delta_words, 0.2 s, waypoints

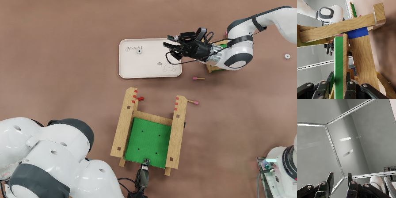R 58 772 521, -91 -42 3, -41 86 -30, 27. L -35 915 84, 22 -3 97, -22 97 8, 22. Camera 1034, -2 94 35, 100 2 0

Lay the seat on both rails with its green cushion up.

R right 0 open 1 L right 1 down 1 near 3 ccw 1 tipright 1 close 22
